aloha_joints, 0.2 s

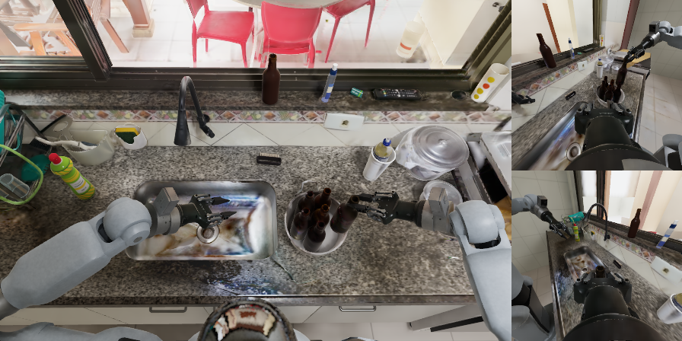R joints -146 10 123 110 65 -30 -61, 404 -293 330, 44 74 -51, 86 -52 0, 27. L joints 106 13 -83 -131 -103 40 7, 391 53 324, 40 -72 -57, -86 -50 2, 40. Camera 0 -4 1151, 52 -2 -85, -1 -100 1
[1.857, 0.223, -1.450, -2.295, -1.805, 0.693, 0.131, 0.40, -2.554, 0.170, 2.146, 1.918, 1.130, -0.529, -1.063, 0.27]

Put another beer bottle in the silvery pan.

[1.791, 0.234, -1.378, -2.295, -1.812, 0.673, 0.137, 0.40, -2.557, 0.169, 2.140, 1.926, 1.131, -0.511, -1.060, 0.00]
